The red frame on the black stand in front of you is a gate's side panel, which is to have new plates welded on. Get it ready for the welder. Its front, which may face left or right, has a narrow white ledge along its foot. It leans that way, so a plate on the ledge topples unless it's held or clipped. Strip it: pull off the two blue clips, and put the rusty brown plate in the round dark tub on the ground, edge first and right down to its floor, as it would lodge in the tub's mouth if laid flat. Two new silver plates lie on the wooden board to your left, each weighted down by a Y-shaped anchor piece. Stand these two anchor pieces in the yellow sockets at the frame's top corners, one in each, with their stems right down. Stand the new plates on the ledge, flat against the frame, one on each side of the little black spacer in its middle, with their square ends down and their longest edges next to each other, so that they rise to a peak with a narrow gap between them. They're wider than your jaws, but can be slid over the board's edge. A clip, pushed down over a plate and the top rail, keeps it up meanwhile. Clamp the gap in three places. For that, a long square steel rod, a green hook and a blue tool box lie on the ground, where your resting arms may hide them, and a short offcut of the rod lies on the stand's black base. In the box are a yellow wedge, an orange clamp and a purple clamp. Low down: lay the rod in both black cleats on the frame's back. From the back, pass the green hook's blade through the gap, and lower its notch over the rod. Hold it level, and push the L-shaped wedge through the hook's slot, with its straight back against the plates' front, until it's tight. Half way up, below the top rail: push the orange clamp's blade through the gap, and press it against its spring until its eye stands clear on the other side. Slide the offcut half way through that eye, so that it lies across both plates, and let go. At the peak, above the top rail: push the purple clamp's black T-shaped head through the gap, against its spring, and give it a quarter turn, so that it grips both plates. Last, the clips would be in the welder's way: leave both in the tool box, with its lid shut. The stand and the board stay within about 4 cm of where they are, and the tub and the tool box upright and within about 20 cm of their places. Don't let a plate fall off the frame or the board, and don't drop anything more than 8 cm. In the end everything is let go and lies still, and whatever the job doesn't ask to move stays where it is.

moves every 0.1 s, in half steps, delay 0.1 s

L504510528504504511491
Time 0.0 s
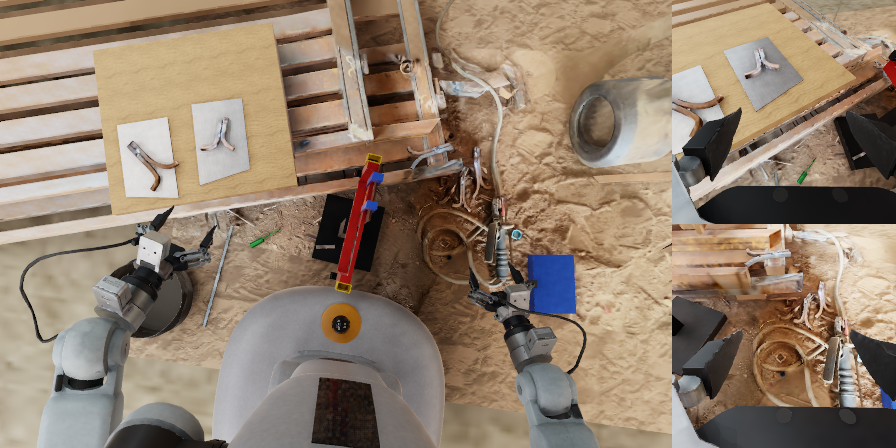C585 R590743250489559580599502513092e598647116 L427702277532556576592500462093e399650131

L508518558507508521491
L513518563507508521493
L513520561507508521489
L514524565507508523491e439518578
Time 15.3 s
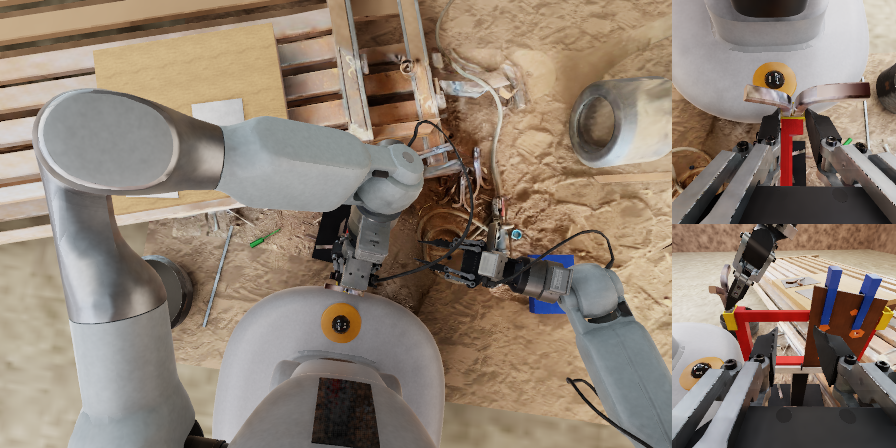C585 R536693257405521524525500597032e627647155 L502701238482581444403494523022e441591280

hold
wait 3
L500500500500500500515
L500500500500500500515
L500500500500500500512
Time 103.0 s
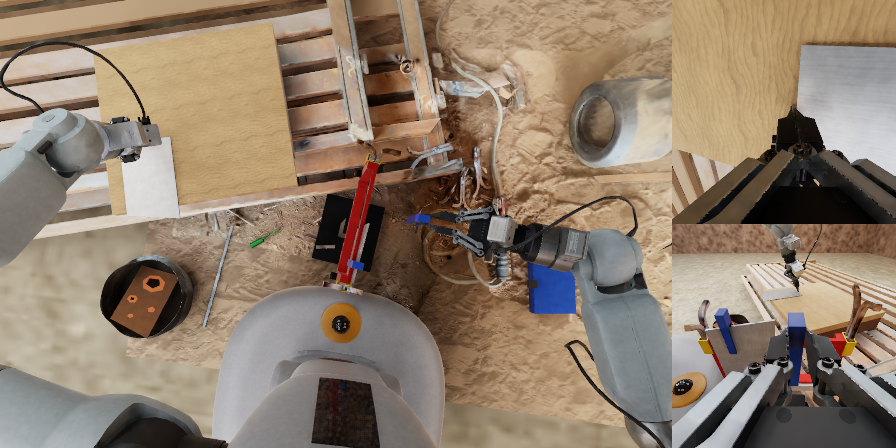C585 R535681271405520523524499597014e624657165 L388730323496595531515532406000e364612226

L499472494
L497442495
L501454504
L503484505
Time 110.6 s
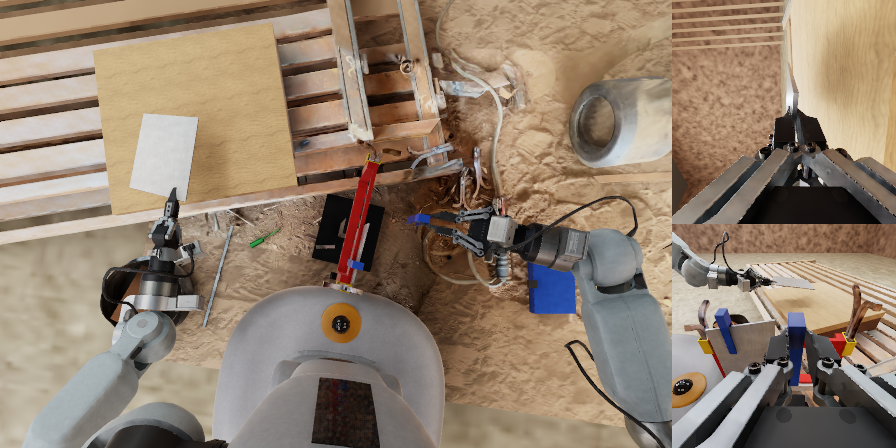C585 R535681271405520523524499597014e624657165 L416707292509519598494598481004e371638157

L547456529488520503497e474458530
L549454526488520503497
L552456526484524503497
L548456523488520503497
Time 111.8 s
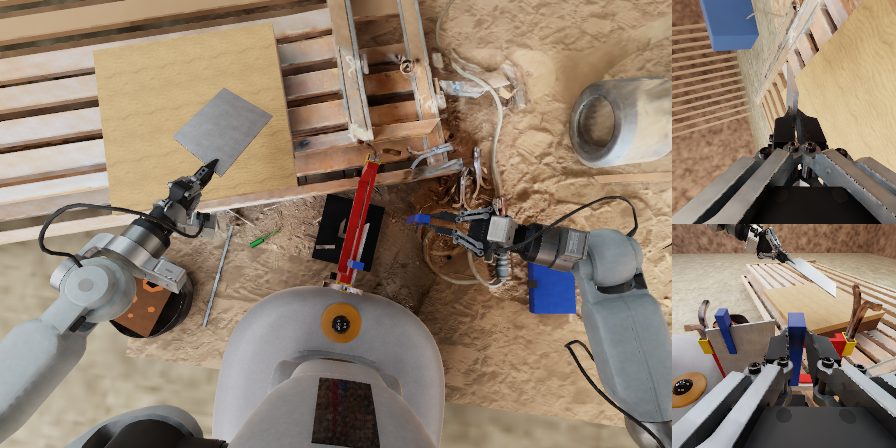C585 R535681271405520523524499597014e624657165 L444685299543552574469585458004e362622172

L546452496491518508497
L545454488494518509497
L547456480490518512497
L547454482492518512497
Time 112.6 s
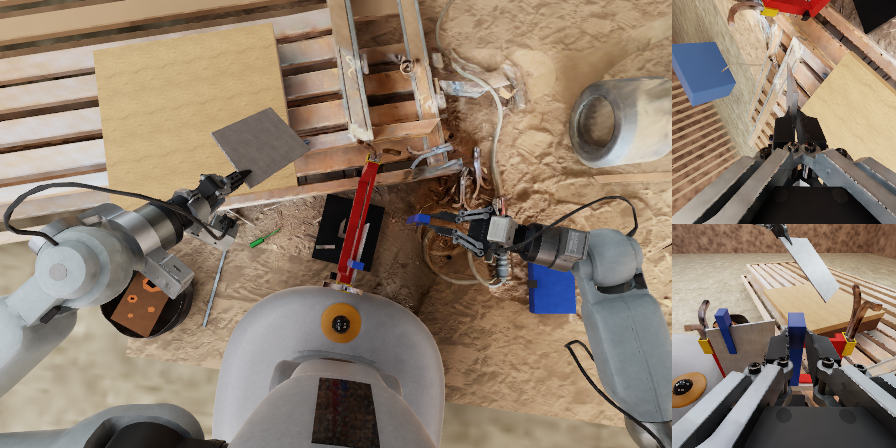C585 R535681271405520523524499597014e624657165 L464669289548571552444570456004e359619193

L546456468493518514497
L545456470493516516497
L544456468493516516497
L544456468493518514497
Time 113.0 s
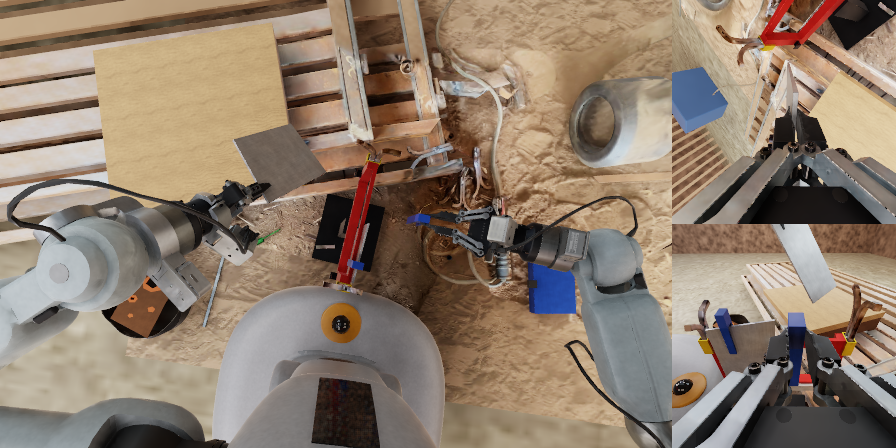C585 R535681271405520523524499597014e624657165 L474661281545580540431560459004e360612211

L543456472493516514497
L542456475493516516497
L543454472491516516497
L543454472491516514497
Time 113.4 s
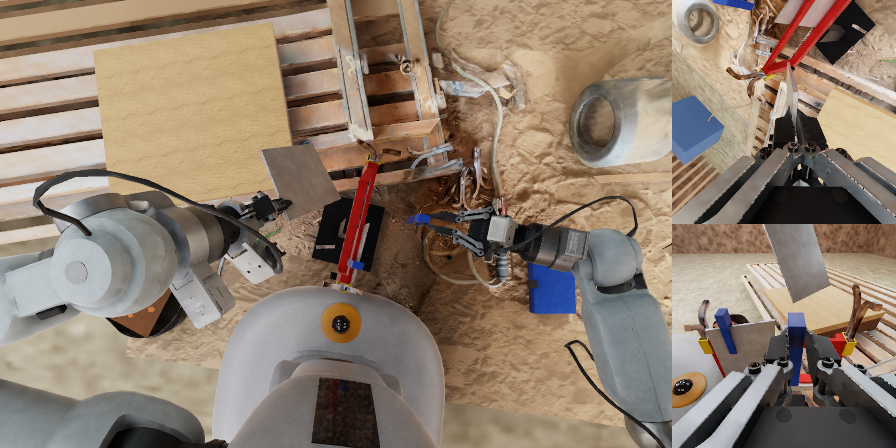C585 R535681271405520523524499597014e624657165 L483653272540588527419548465004e367599229

L546456474493516514497
L548460474493516514497
L546464476495514513497
L553474481497514515497e573412544
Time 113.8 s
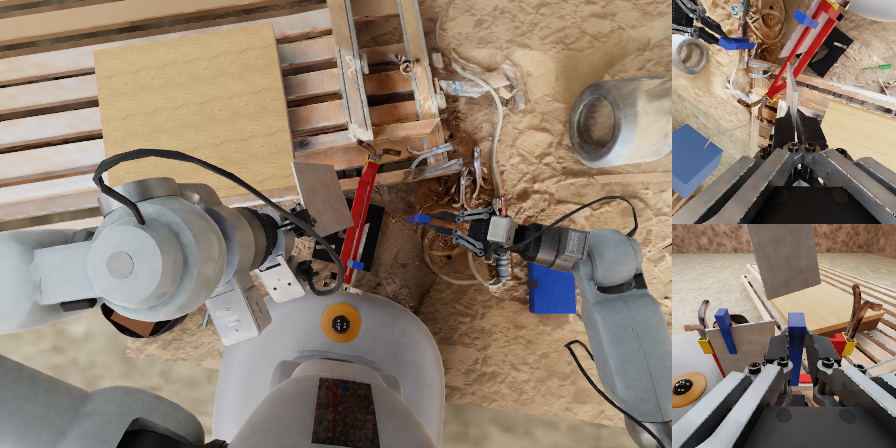C585 R535681271405520523524499597014e624657165 L493646265533593517411537473004e379584243

L561484479497516515497e586406539
L554488482499514513497
L555500488501512512497
L563510489503514514497
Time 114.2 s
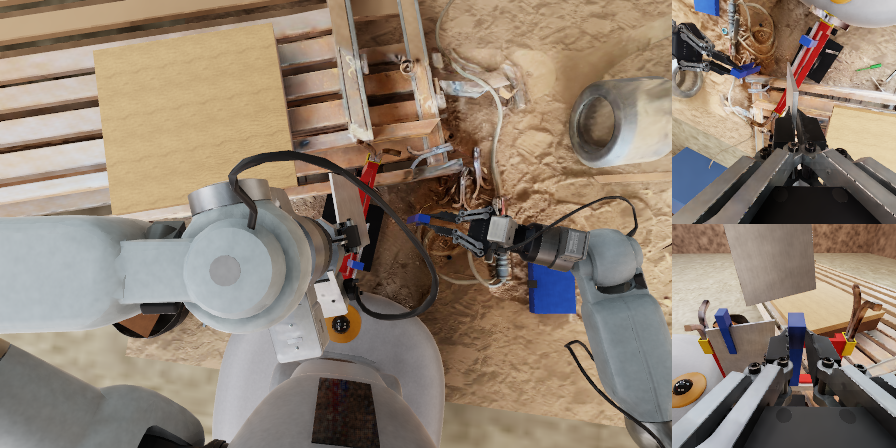C585 R535681271405520523524499597014e624657165 L504645260525596512405526484004e397568251

L565514486501514514497e601436521
L558526496501514514497e599444516
L551538510503516516497
L539534508501512512497
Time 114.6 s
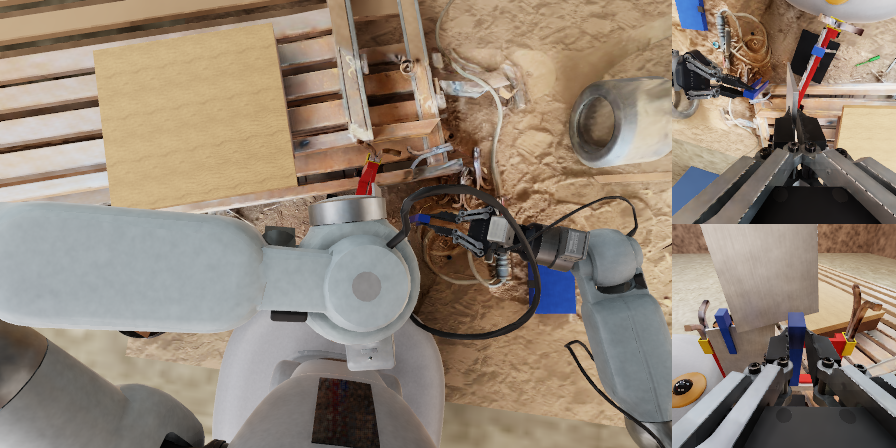C585 R535681271405520523524499597014e624657165 L516651257515598511401515497004e416559257

R506516507498500492490 L526542517499512513497
R513530514497502484490 L520556526497514515497e569496518
R516530517496502482490 L516558525497512515497e567498516
R514528516494500483490 L511556532499512513497
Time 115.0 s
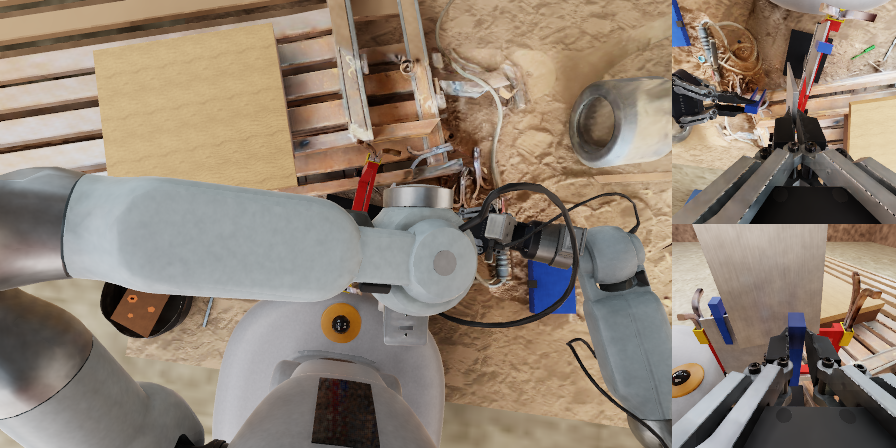C585 R537685272407529523524499597014e625656167 L521662260506599509400505507004e431559262

R514528516494500483490 L509560533497514513497
R515530515496500482490 L507566533495512515497
R510518510498500490490 L505538523498506511497
R508518510496500491490 L503538524500504508497
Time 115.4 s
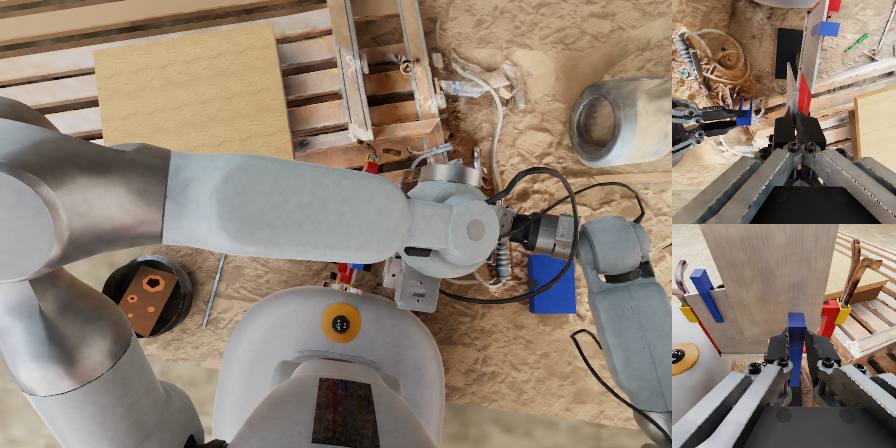C585 R540690275411539522524499597014e626655171 L522673265498600506401497516004e442564267

R513528512495500485490 L502554530500508510497
R514528516497502484490 L500564531499508513497
R508518510498502490490 L501540522500504508497
R508514509498500492490 L500530520503502505497
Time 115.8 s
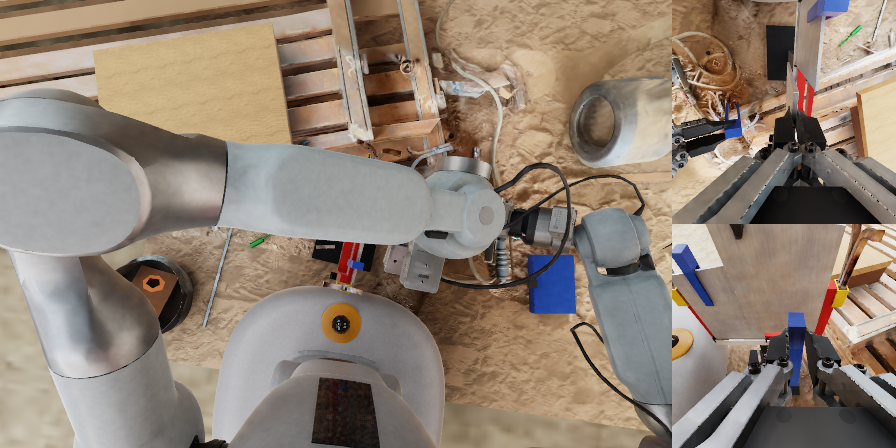C585 R542695277415548522525500597014e627655173 L523684269491599506403490522004e449568270

R508516509498500490490 L498532519505500505497
R508514509496500493490 L495532515e508534519
R503512505497500495490 L495526515503500503497e500536520
R503510505499500494490 L497520513
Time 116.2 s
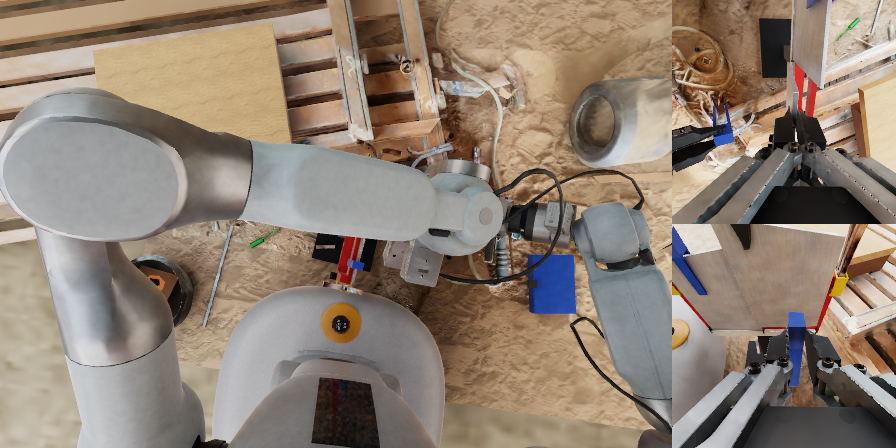C585 R543698279418553521524500597014e627655175 L522690272488599509404486523004e452572272

R503508505 L500514510
R503506503499500496490 L498512511502498502497
R503508503 L498512511
R503506503 L498512511e502520510
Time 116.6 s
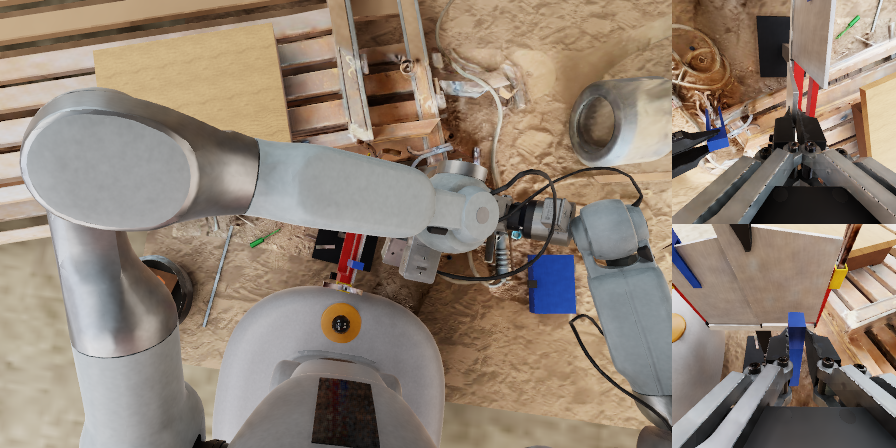C585 R544699279420556520524500597014e627655177 L522693272487599509404486523004e453576274

R503506503499500496490 L498512511502498502497e500522510
R503506503 L498508509
L500502508
L499500506
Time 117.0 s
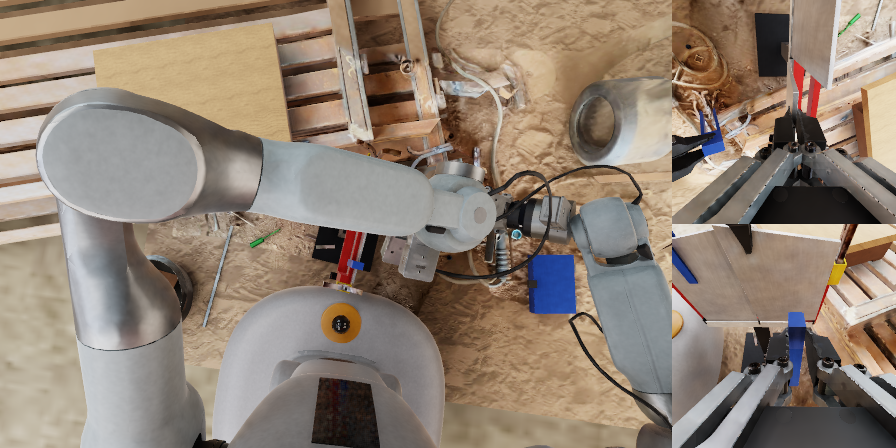C585 R544700280420557520524500597014e627655177 L522695273487599510404485523004e453578275

L499500506
L499500506
L499500504
hold
hold
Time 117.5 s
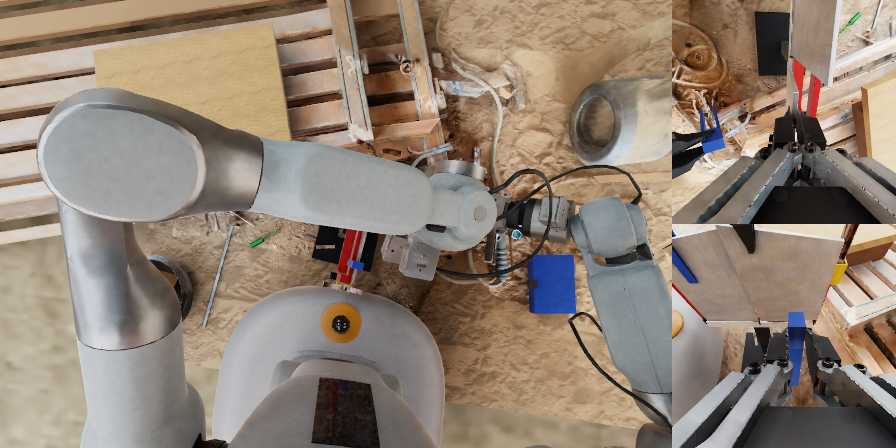C585 R544700280420557520524500597014e627655177 L522695274487599510404485522004e453578275

hold
L494508501500500502497
L492514502
L492514502
L494510499
L493508495
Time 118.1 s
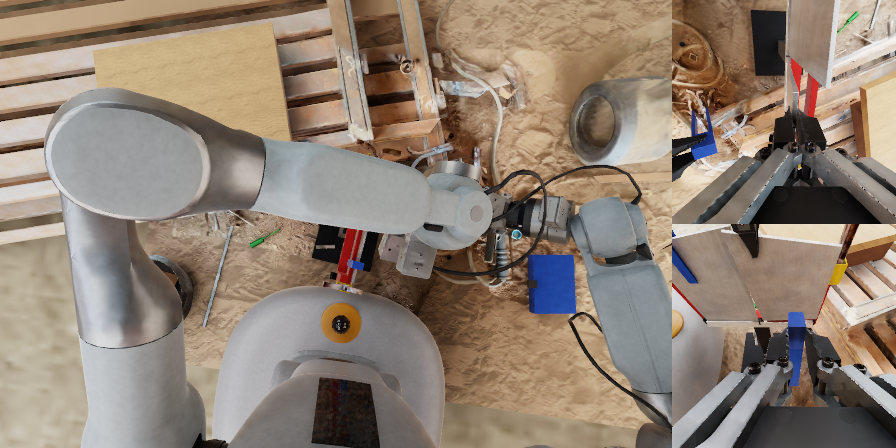C585 R544700280420557520524500597014e627655177 L520697274486598511404484522004e453579276

L492504490e489514506
L491502486e489514506
L491500488
L491500496
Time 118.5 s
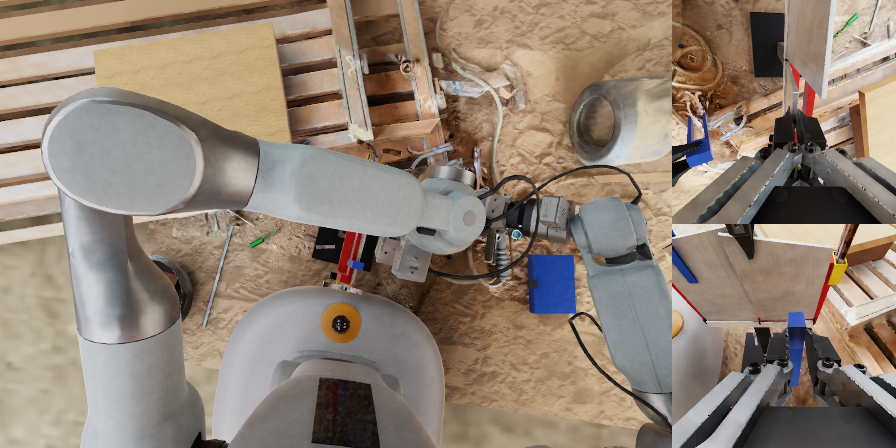C585 R544700280420557520524500597014e627655177 L519698273486598511404484522004e452581276

L494504501498500502497
L495506505497500503497
L494508511492498502497
L493506516490498500497
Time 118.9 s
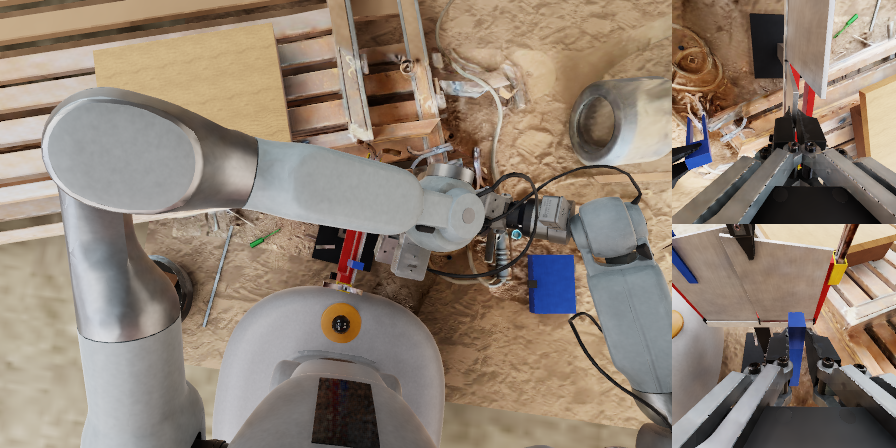C585 R544700280420557520524500597014e627655177 L519698274486599508404484523004e450582277

L489502517489498498497
L487502515491498496497
L486502513493498495497
L486500509497498495497
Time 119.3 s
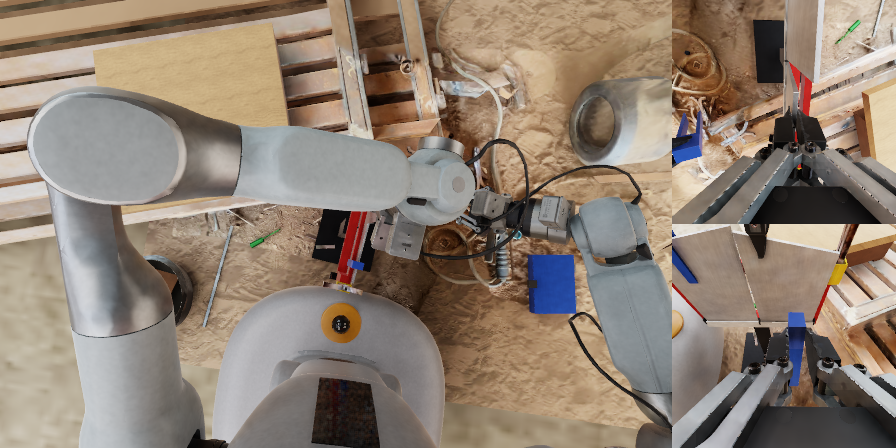C585 R544700280420557520524500597014e627655177 L518698277489599502403489523004e446584278

L485500505499498494497
L486502503
L488502501499500496497
L485504499501500494497
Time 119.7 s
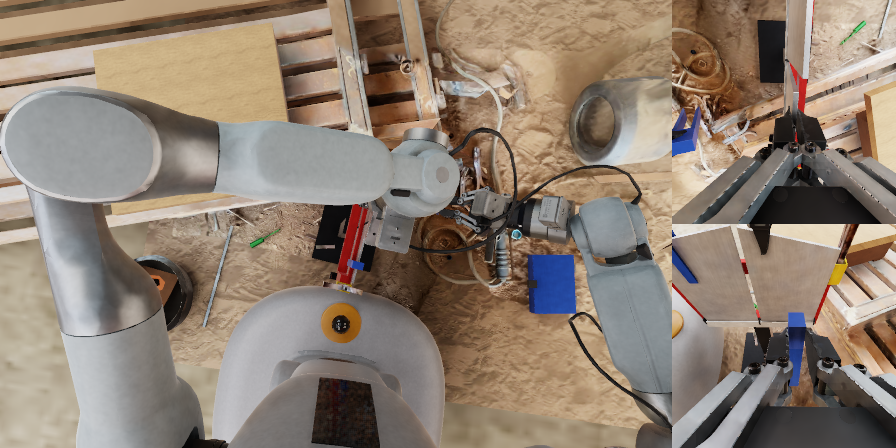C585 R544700280420557520524500597014e627655177 L516698277493600501403493523004e441584278

L487504499
L492502500
L494502499
L494502501
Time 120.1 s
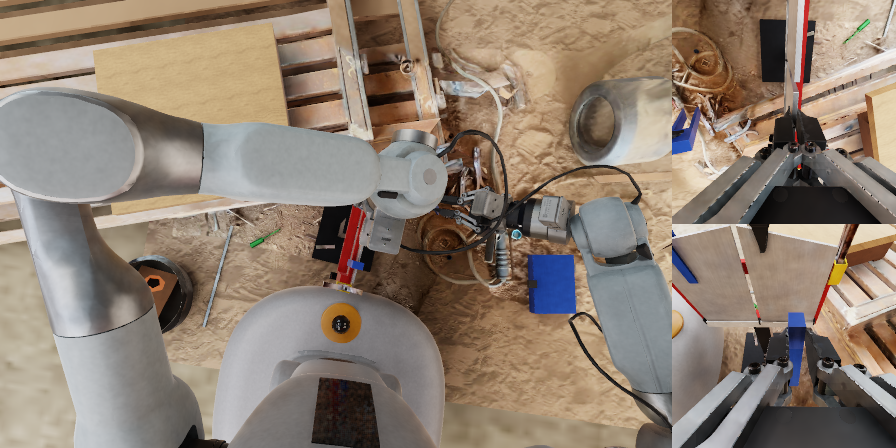C585 R544700280420557520524500597014e626657178 L515699277495600501403495523004e438584278

L496502501
L496502501
L496502501
L496502501
R481472514503500514490 L496502501
R461446529506500527490 L496502501
R457432536509500533490 L496502501
R460430533511500530490 L496502501
R460426525511500530490 L496502501
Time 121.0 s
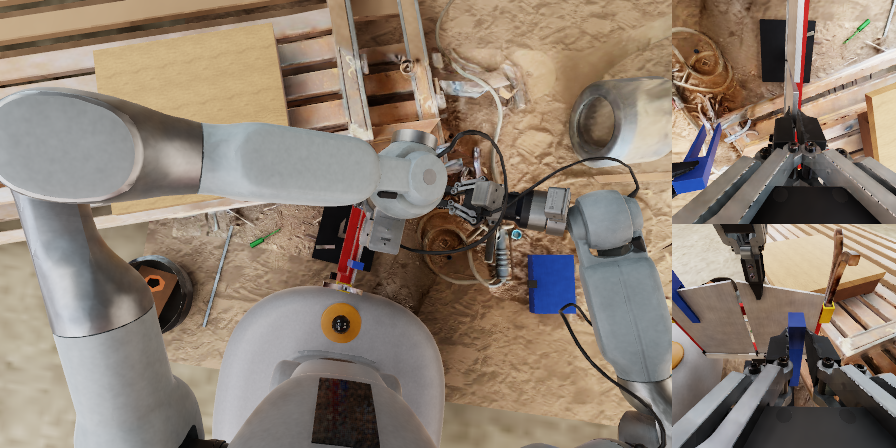C585 R535688286410538522524500597014e622662181 L515699277495600501403495523004e438584278

R461422519509500533490 L496502501
R466448513507500521490 L496502501
R473476508502500508490 L496502501
R478484505501500504490 L496502501
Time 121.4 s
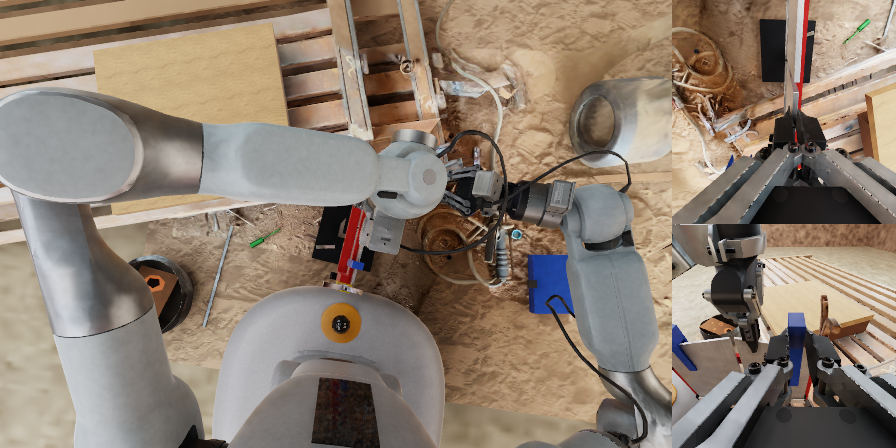C585 R529678289406523523524500597014e619668183 L515699277495600501403495523004e438584278

R480486504 L496502501
R482490504501500504490 L496502501
R484490501 L496502501
R486490501 L496502501
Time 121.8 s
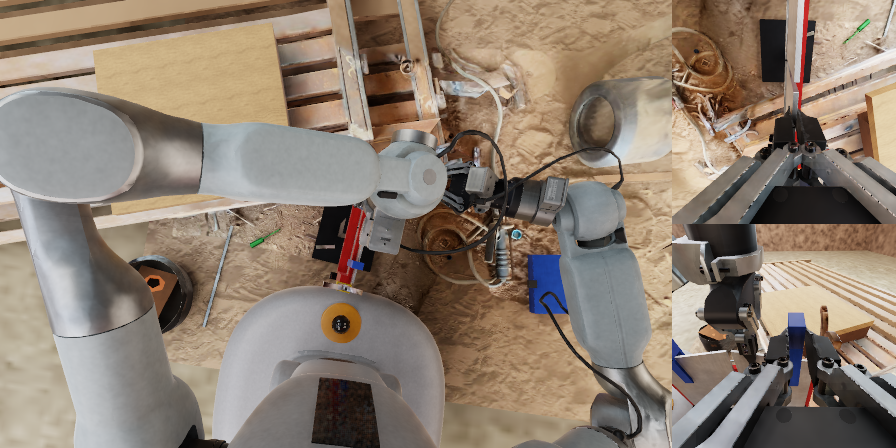C585 R525676289405522524524500597014e617669184 L515699277495600501403495523004e438584278

R486490501503500503490 L496502501
R486490501 L496502501
R490494500 L496502501
R496496499 L496502501
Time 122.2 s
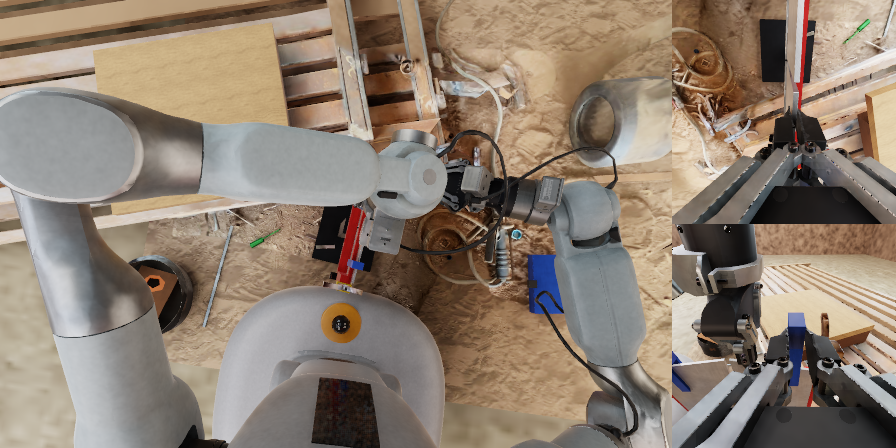C585 R523675290405520524524499597014e616670185 L515699277495600501403495523004e438584278

R498496500 L496502501
L496502501
L496502501
L496502501
L496502501
L496502501
L496502501
R492498502 L496502501
R486498503 L496502501
R482500504 L496502501
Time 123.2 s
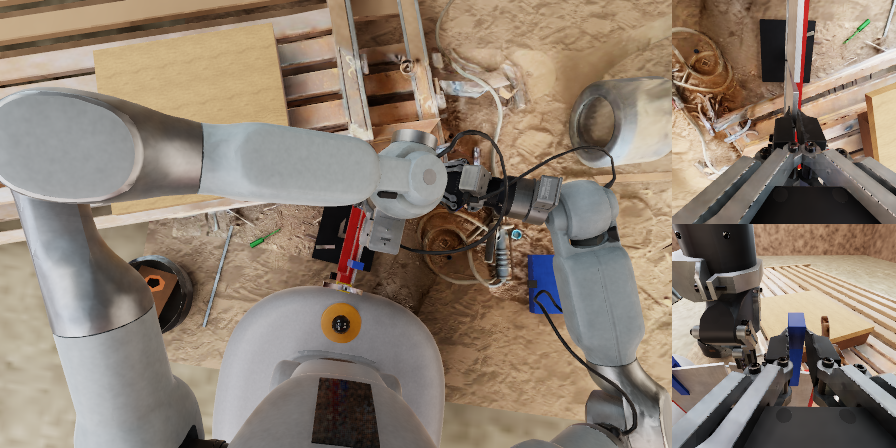C585 R522674290405520524524499597014e616671186 L515699277495600501403495523004e438584278

R483500506 L496502501
R485502505 L496502501
R487504505 L496502501
R490508502 L496502501
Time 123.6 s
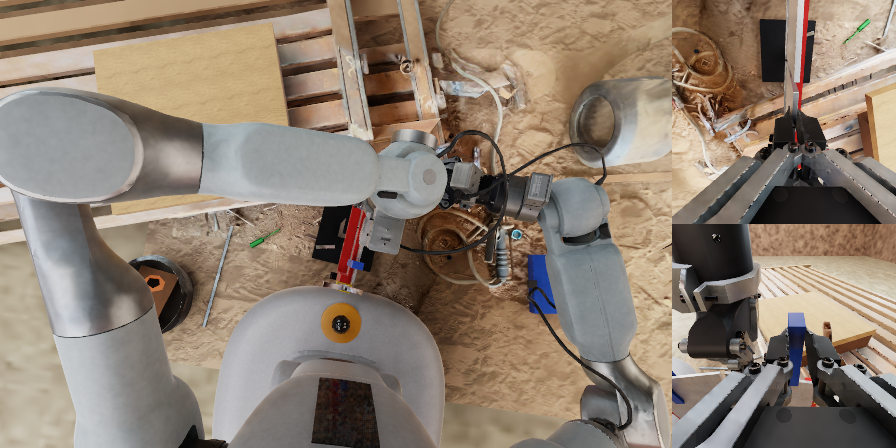C585 R518674291405520524524499597014e615672187 L515699277495600501403495523004e438584278

R492512502 L496502501
R497516503 L496502501
R498520502 L496502501
R500522502 L496502501
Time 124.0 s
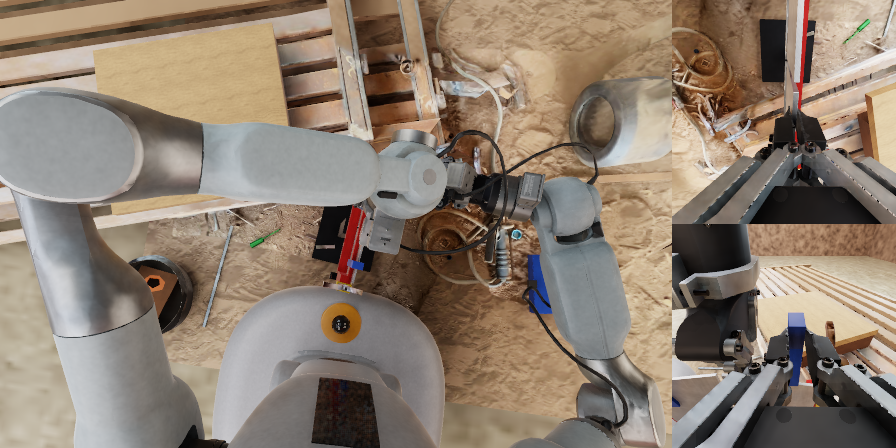C585 R517676292405520524524499597014e614673188 L515699277495600501403495523004e438584278

R498524500 L496502501
R498522500 L496502501
R498522500 L496502501
R497522503 L496502501
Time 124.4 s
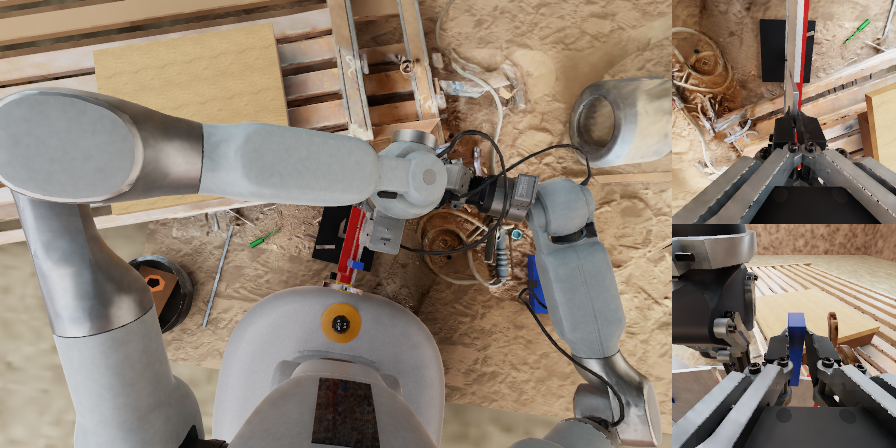C585 R517680292405520524524499597014e613674187 L515699277495600501403495523004e438584278

R496522501 L496502501
R496522501 L496502501
R500522498498498498490 L496502501
R500522498 L496502501
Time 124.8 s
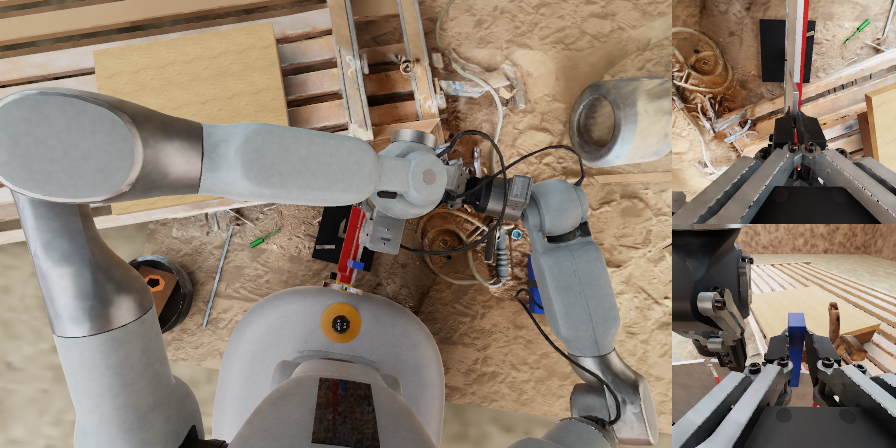C585 R516684292405520523524500597014e612675187 L515699277495600501403495523004e438584278

R500520500 L496502501
R502520500 L496502501
R502522500 L496502501
R500516500 L496502501
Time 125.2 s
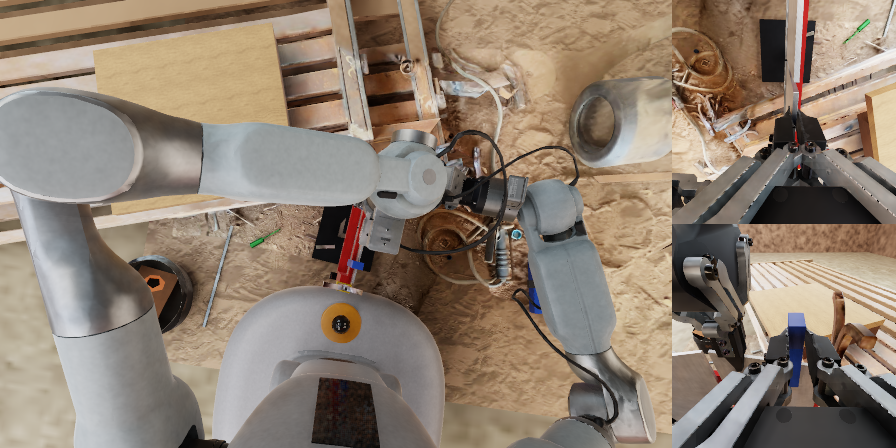C585 R516687292405520523524499597014e612675187 L515699277495600501403495523004e438584278

R500514500 L496502501
R502516500 L496502501
R502516498 L496502501
R502516498 L496502501
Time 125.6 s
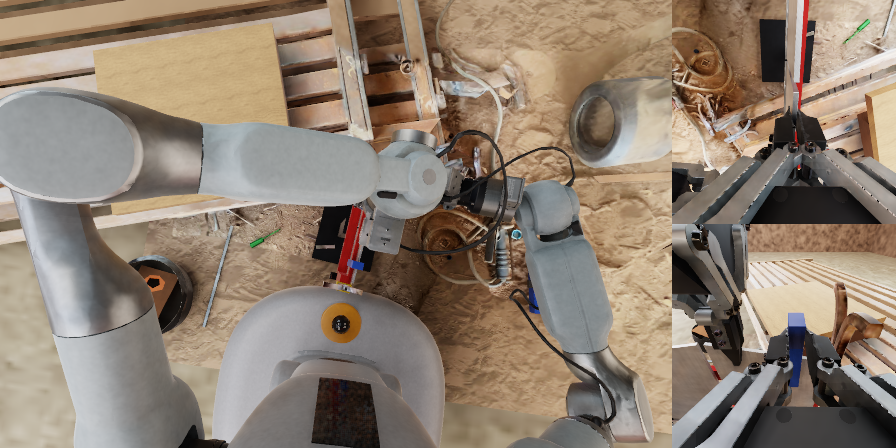C585 R516689292405520523524500597014e611676187 L515699277495600501403495523004e438584278

R502516500 L496502501
R502516500 L496502501
R502512500 L496502501
R502508498 L496502501
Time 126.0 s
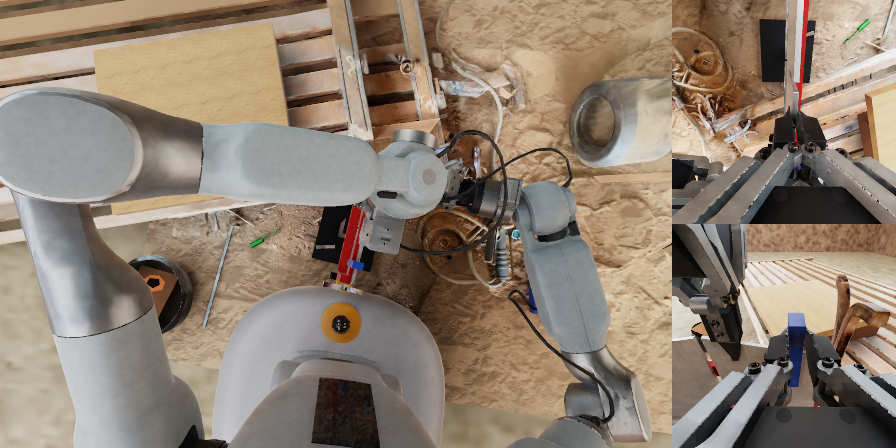C585 R516691292405520523524500597014e611676187 L515699277495600501403495523004e438584278

R502506498 L496502501
R502506500 L496502501
R502504500 L496502501
R502504500 L496502501
R502504500 L496502501
R502504500 L496502501
R502504500 L496502501
L496502501
L496502501
R502502500500500498514 L496502501500500500519
R502502500500500498513 L496502501500500500519
R500498500500500500510 L498502498500500500515
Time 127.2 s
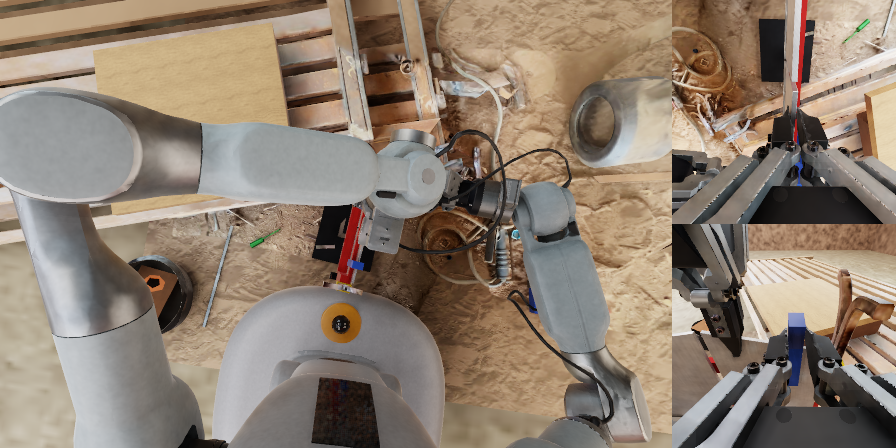C585 R517692292405521523524500597022e611676187 L514699278495600501403495522016e438584278

R498496500 L503498495500500500505
L503498497
L503498497
hold
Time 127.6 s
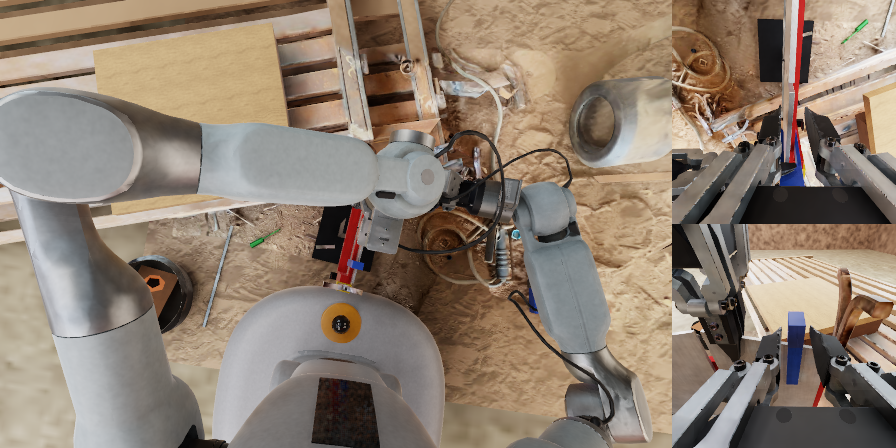C585 R517692292405521523524500597025e611676187 L514699277495600501403494522021e438583277

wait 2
L502470500
L504440499
L505452503
R527496492 L490458502
